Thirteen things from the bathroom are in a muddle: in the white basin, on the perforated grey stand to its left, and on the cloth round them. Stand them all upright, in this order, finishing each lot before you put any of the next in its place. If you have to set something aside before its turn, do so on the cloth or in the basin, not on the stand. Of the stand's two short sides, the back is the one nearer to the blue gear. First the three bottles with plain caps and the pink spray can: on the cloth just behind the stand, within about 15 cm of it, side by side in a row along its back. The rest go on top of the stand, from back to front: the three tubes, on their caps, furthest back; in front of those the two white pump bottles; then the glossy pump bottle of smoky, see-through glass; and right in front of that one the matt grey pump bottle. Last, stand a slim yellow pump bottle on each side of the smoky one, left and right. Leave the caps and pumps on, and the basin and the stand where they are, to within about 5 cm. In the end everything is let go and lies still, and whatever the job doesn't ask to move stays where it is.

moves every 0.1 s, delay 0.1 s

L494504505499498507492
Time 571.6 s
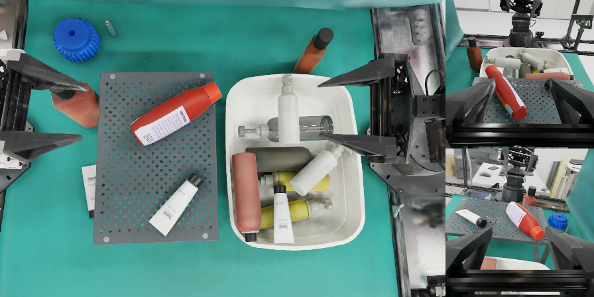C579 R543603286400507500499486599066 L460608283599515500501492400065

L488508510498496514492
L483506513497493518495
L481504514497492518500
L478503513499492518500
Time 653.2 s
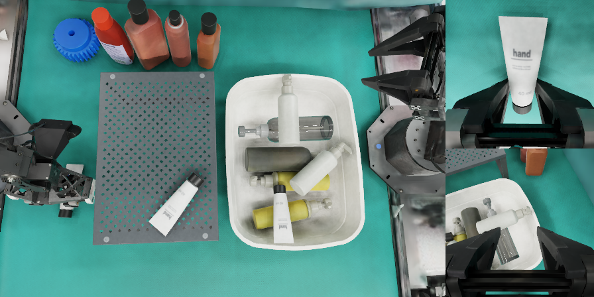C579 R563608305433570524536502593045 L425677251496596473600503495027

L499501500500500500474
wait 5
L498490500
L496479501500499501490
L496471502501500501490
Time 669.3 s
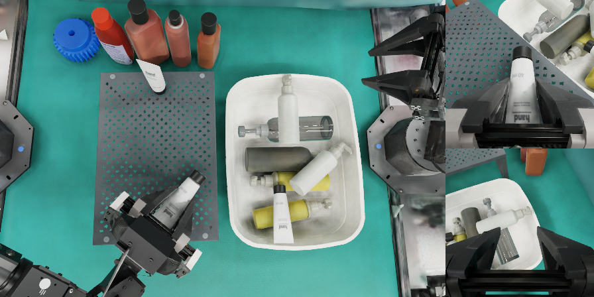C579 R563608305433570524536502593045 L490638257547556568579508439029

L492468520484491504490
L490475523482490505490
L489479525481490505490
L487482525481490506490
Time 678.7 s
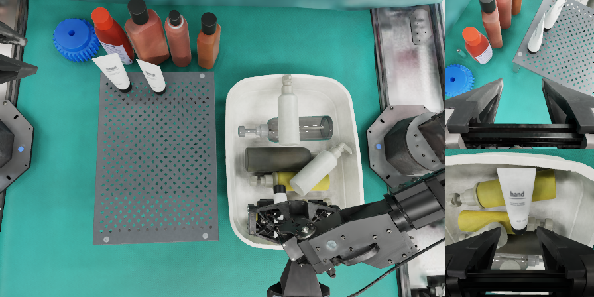C579 R535654247508597524400508504045 L436612304560577522545490411046

R505498501 L499502498510508497500
R504496501 L499503497511509496500
R505496501 L501502499507505498500
R505496501 L502501500503502499500
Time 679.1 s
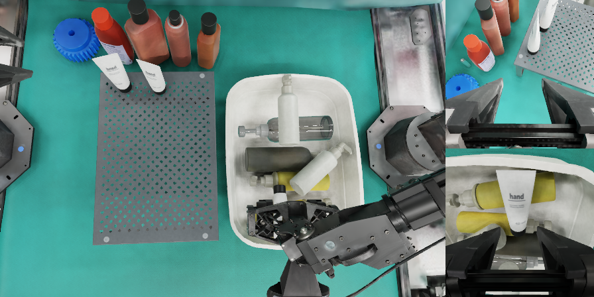C579 R535654247508597524400508503045 L435612304565572525538497408046

R505496501 L503501501
R503495500 L504501502
R502496500 L504501502
R501495500 L504501502
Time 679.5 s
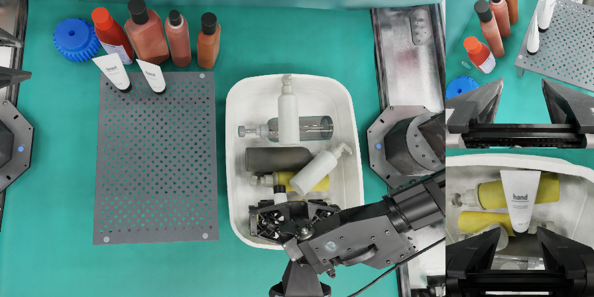C579 R536655247509597524400509502045 L434612303566571525537499407046

R500496500 L503502502
R500497500 L502501501
L501502501
hold
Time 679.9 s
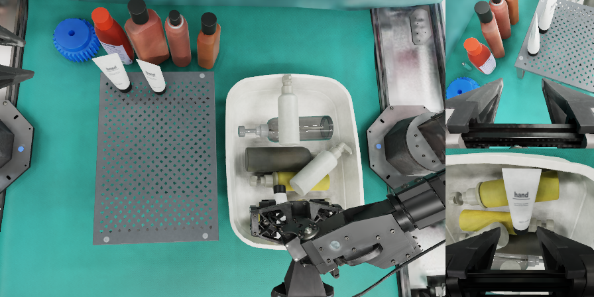C579 R536653247508597524400508502045 L435612304566571525537499407046

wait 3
R499505501
R499509501
R499513502
R498514502
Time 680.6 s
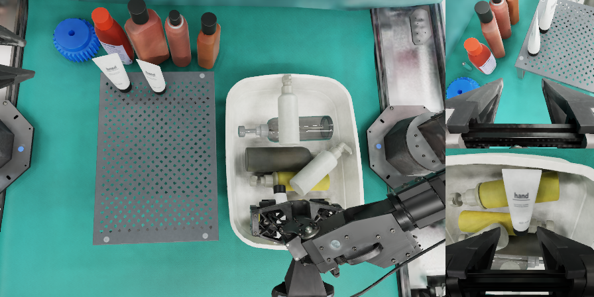C579 R536654247507597524400507501045 L435612304566571525537499407046

R499518503
R500521505
R500520505
R500518505
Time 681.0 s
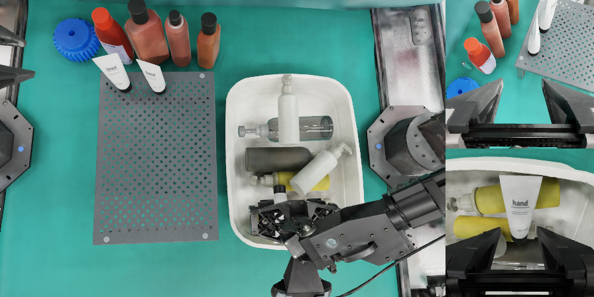C579 R536658247506597523400506500045 L435612304566571525537499407046

R500517506
R501516506
R500515506
R500514506
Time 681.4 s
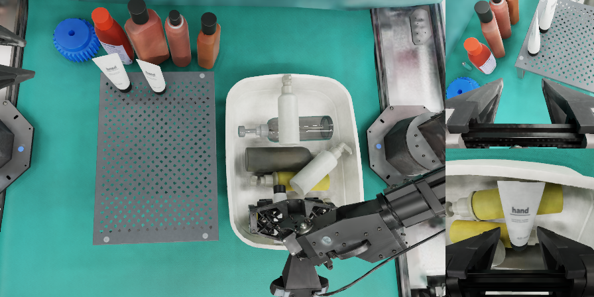C579 R537662248506597523400506500045 L435612304566571525537499407046

R500513506
R500512505
R501510505500502498460
R501508505500502498460
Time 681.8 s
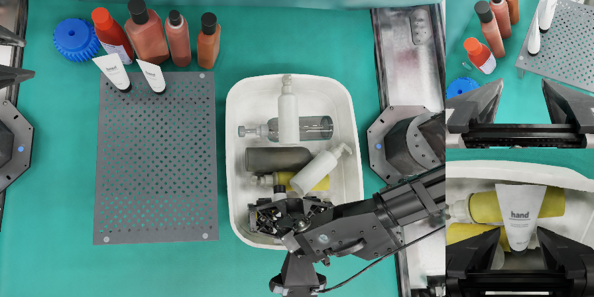C579 R537664248506597523400506499038 L435612304566571525537499407046

R500507505501502499469
R500507504501502499473
R500506505501502498473
R500506504501502498473
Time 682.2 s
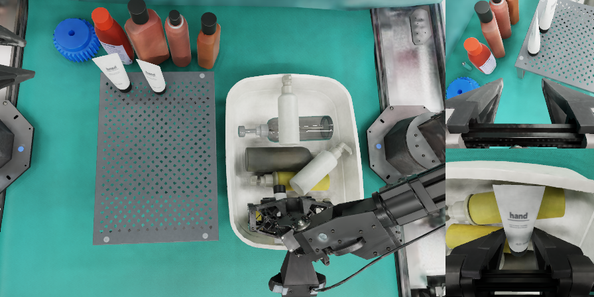C579 R537664248506597523400506500028 L435612304566571525537499407046

R500504503
R500503503
R499502503
hold
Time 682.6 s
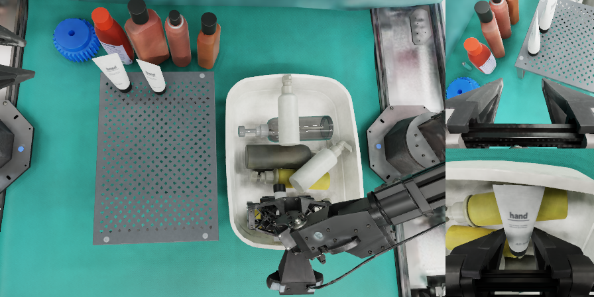C579 R537666249508597523400508501028 L435612304566571525537499407046

hold
hold
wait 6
R502488501
R503475504500501499490
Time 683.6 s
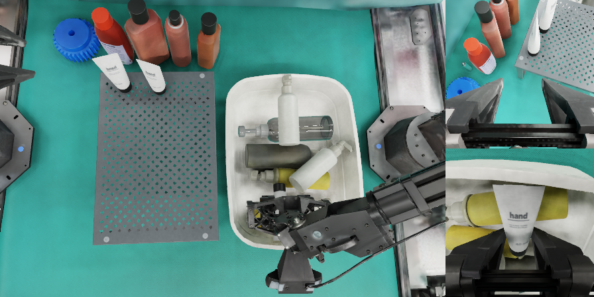C579 R537666250509597524400509501028 L435612304566571525537499407046

R498462505497503500490
R492452505494504502490
R484453506487507504490
R479458509482509505490
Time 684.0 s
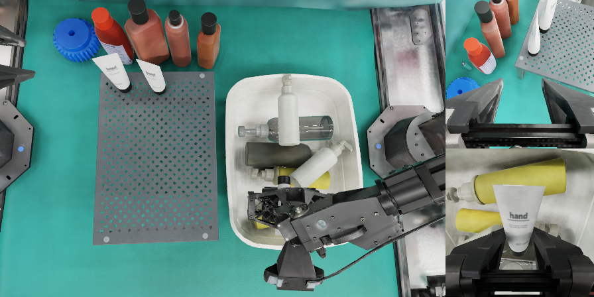C579 R536656253512597521401511507028 L435612304566571525537499407046

R475464514480510506490
R472466516480511507490
R472468516479510508490
R472468517479509509490
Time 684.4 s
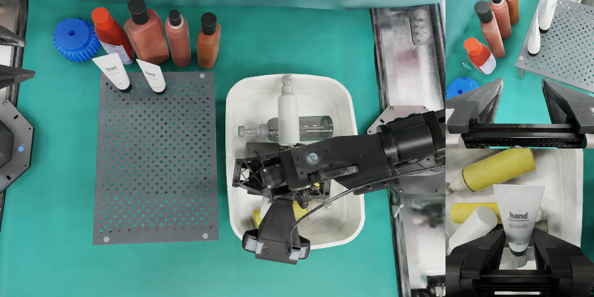C579 R528646260510599498402510518028 L435612304566571525537499407046

R480475510486505508490
R480476511486506509490
R477474512484506510490
R481477510488505509490
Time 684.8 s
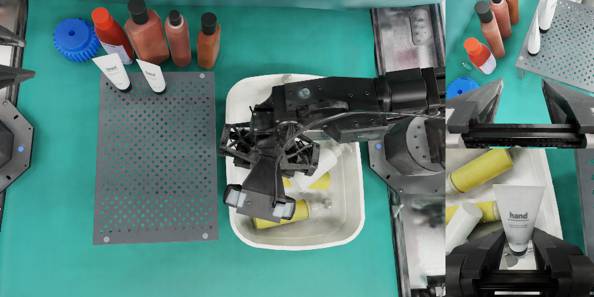C579 R521640267503598480404508526028 L435612304566571525537499407046

R480477515487506510490
R477476515484506511490
R481479510488505509490
R480481515488507509490
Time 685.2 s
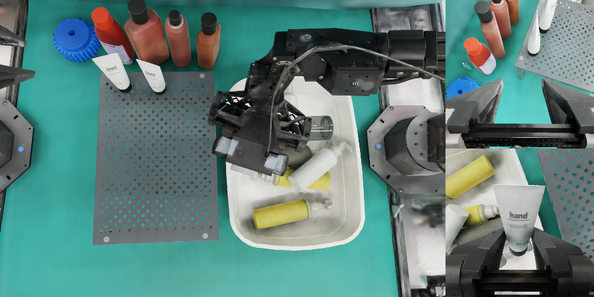C579 R515634275492593465406504534028 L435612304566571525537499407046

R478483515485507510490
R474483522482509511490
R472484528481510511490
R472485527481509512490
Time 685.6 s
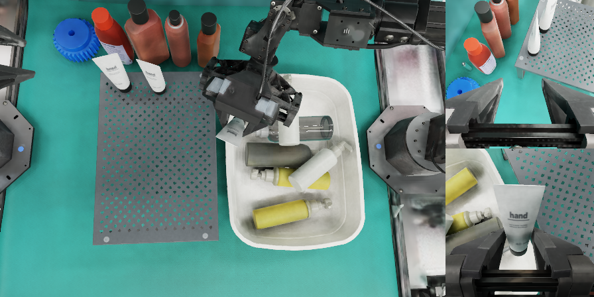C579 R509631283479585451410503543028 L435612304566571525537499407046

R473485525480509512490
R472485523481509513490
R471485523481509513490
R470483520483509513490
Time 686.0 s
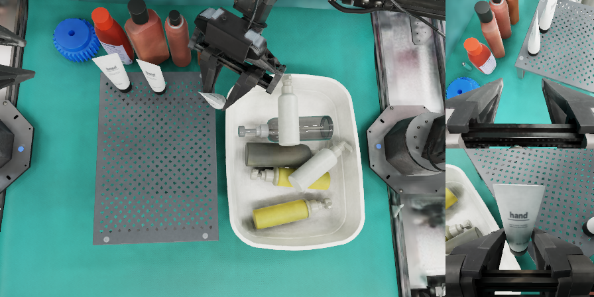C579 R501628295463569437415503553028 L435612304566571525537499407046

R472483516485508512490
R477484511488506510490
R482492506492503508490
R486497502494502507490
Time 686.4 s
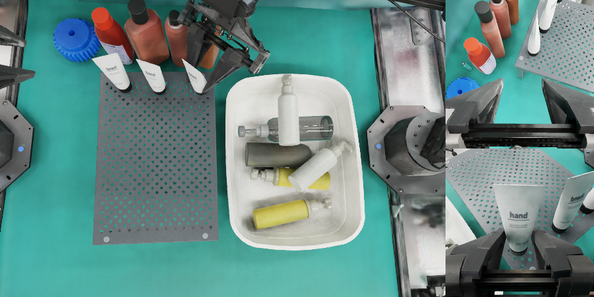C579 R493627303451554432421504561028 L435612304566571525537499407046

R489499500496502506490
R490498500497502506490
R492499498497501505490
R493499498497501504490
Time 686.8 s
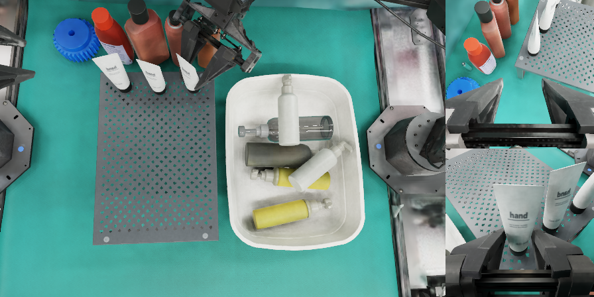C579 R490629305447549431422503562028 L435612304566571525537499407046

R493499498497501504490
R493500498497501504490
R495497498497501504490
R496495497498500503490
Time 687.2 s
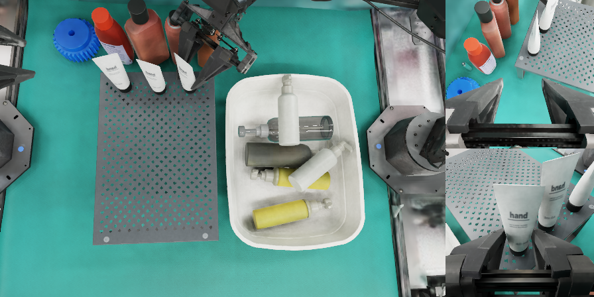C579 R489631306445546430423504563028 L435612304566571525537499407046

R497494496
R498494495
R498494495
R498493495
R498494495
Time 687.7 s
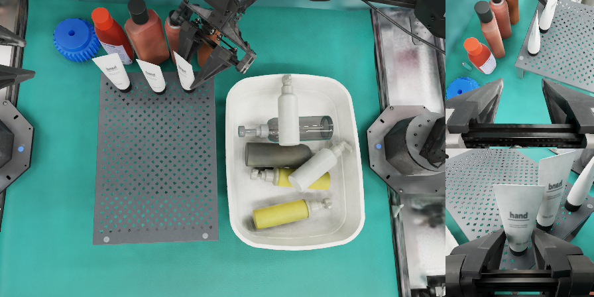C579 R488631306444545430423504564028 L435612304566571525537499407046

R499495496
R499495496
R499496496
R500497497
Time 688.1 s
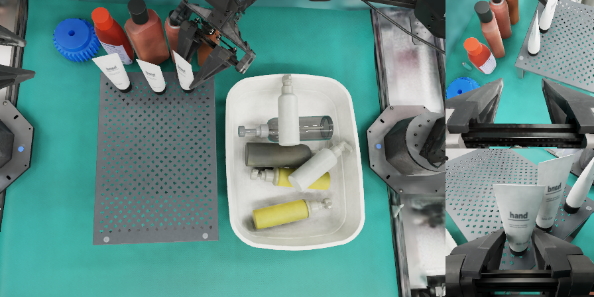C579 R488630306444544430423503564028 L435612304566571525537499407046

R500497498
R500496499
R500496499
R501497500
hold
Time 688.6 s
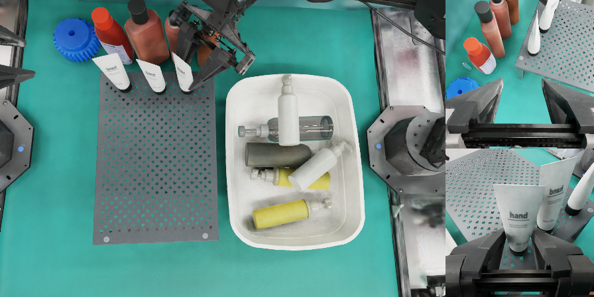C579 R488630305444544430423503563028 L435612304566571525537499407046

R500498499
hold
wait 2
R502502501
R504504502501500501490
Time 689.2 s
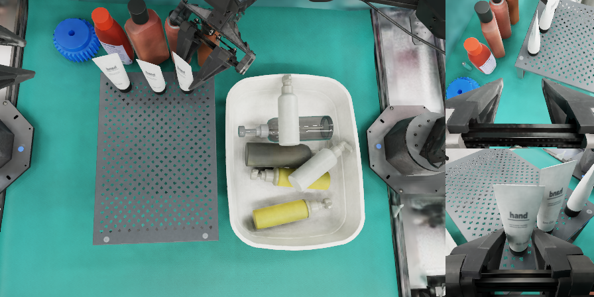C579 R488629305444544430423503563028 L435612304566571525537499407046

R503507502
R502508502
R501507504
R501509504
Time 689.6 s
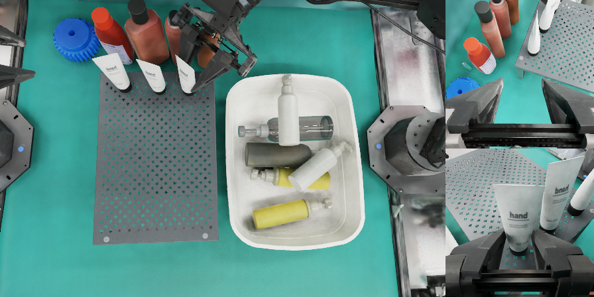C579 R489631304444544430422501563028 L435612304566571525537499407046

R500510503
R500512503
R501511503
R501510503
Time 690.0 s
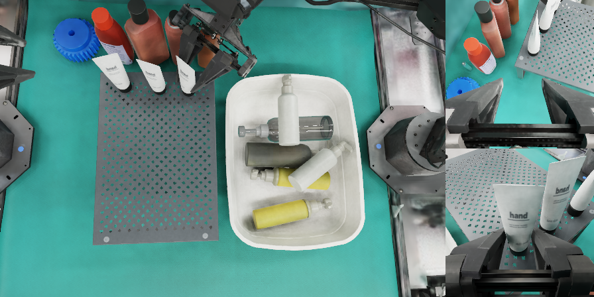C579 R489631304443543430422500563028 L435612304566571525537499407046

R501510504
R501510503
R501510504
R501510503
R501510502
R500500500500500500490
R500500500
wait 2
R500500500500500500518
R500501501500500500518
R500500500500500500515
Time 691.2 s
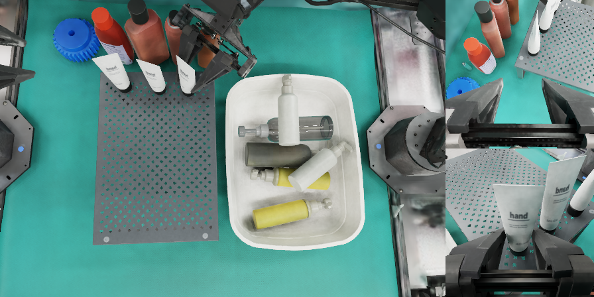C579 R489631304443543430422500563036 L435612304566571525537499407046

hold
hold
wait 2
R509494511
R517488521
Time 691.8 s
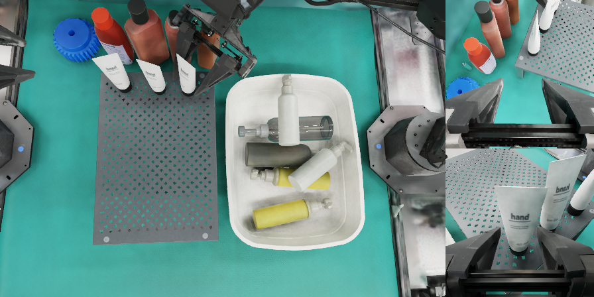C579 R489631305443543430422500563044 L435612304566571525537499407046

R517487523
R520484520504499500513
R523481515508497500513
R525484505512494499507
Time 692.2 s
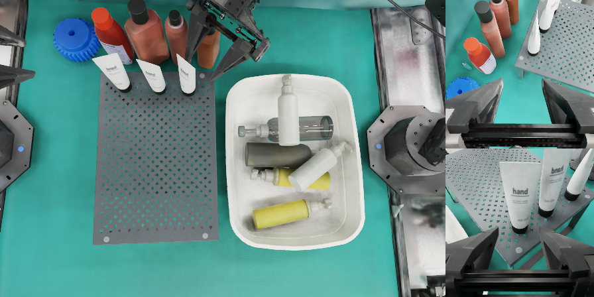C579 R496630312445545430421501562053 L435612304566571525537499407046

R525488499516492498500
R530495493518489496500
R535499492518487496500
R539502491517485495500
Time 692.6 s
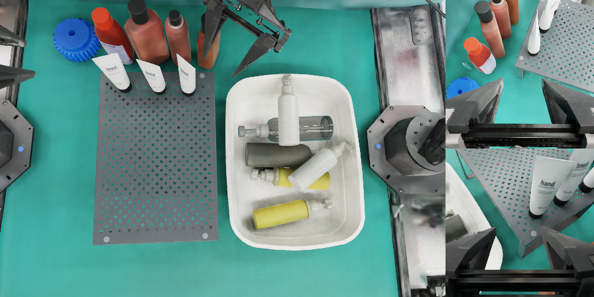C579 R505628312454559433416494553056 L435612304566571525537499407046

R541505491516485495500
R528502493511490497500
R526503493511489496500
R529505493513487495500
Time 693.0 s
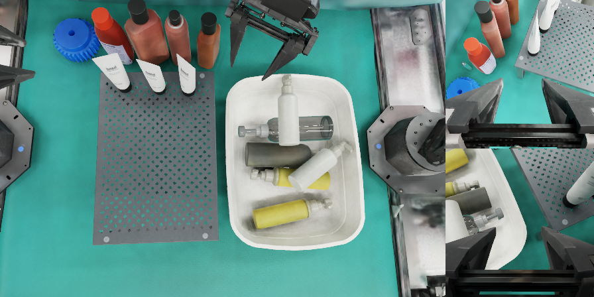C579 R518630309467572438408492539056 L435612304566571525537499407046

R535508491515484494500
R537510491515483494500
R536512491513483493500
R532512491512484493500
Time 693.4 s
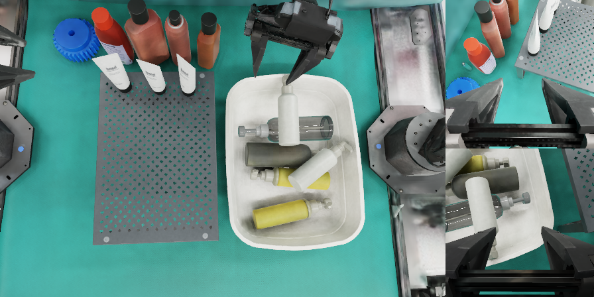C579 R530634307484583446402494521056 L435612304566571525537499407046

R523510493508488494500
R514510492506491497500
R510512492504494498500
R508512492504495498500
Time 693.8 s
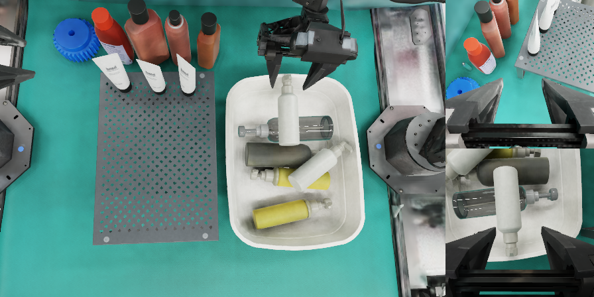C579 R537639304496588453400499508056 L435612304566571525537499407046

R506510493503495498500
R505508493502495499500
R504507494502496499500
R504508495502497499500
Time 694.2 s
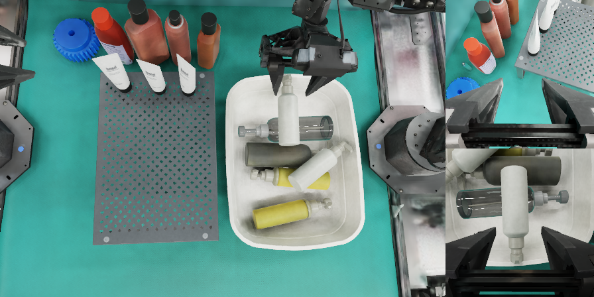C579 R540642302500589455400501504056 L435612304566571525537499407046

R503507495503497499500
R504507495503496499500
R502505496502497500500
R502502497
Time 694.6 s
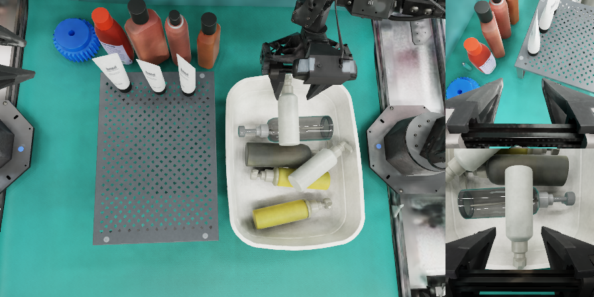C579 R541645301502590457400503502056 L435612304566571525537499407046

R501500498
hold
R500500498
R500500498
